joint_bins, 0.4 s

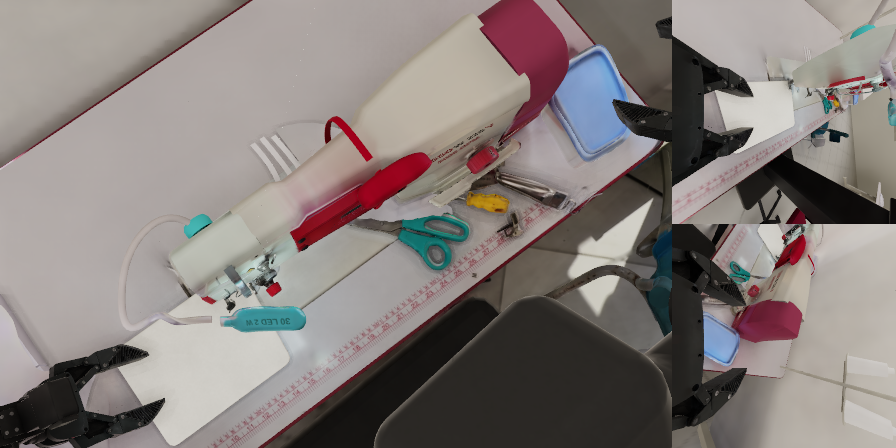R joints 51 -14 -60 -140 -24 36 57, 266 -437 216, 76 31 -57, 39 -92 1, 108. L joints -6 50 -18 -81 4 -20 -85, 314 260 46, -18 -71 -68, -97 25 0, 61. Camera 174 58 1093, 15 -11 -98, -59 -81 0

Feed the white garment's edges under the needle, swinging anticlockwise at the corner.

128 128 128 128 128 128 128 255 123 126 124 133 125 123 126 143
